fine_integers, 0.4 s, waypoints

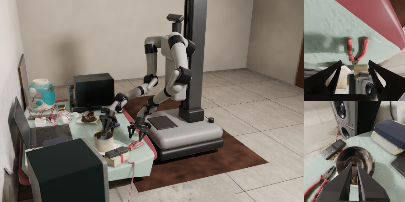R 566 165 123, 47 70 -54, 83 -56 -1, 12. L 385 185 51, 37 21 -91, -50 87 0, 73. Base. Camera 884 1693 873, -35 -87 -34, -93 37 0
56593,16477,12350,-21317,-11259,-11669,1197,38528,18474,5145,-7059,26227,1544,7261,0,0,0

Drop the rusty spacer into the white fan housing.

56587,16479,12341,-21322,-11261,-11647,0,38322,18395,4234,-6978,26278,1549,7370,0,0,-6
